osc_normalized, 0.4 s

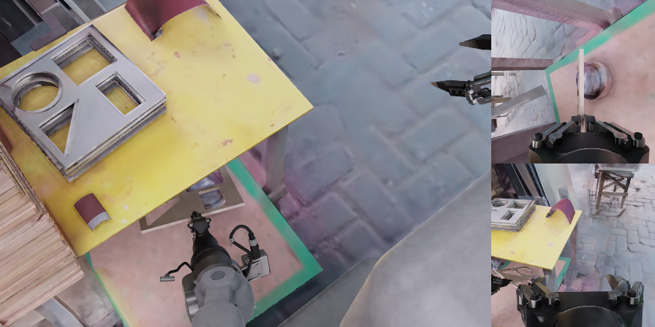R 293 -320 543, 77 23 -60, 28 -96 -2, 88. L 472 46 144, 72 -28 -64, -59 24 -77, 6. Camera 40 253 1335, 35 -27 -90, -61 -79 0

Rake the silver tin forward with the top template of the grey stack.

[0.000, 0.000, 0.000, 0.000, 0.000, 0.000, -1.00, -0.414, 0.189, 0.057, 0.051, 0.113, -0.036, 1.00]
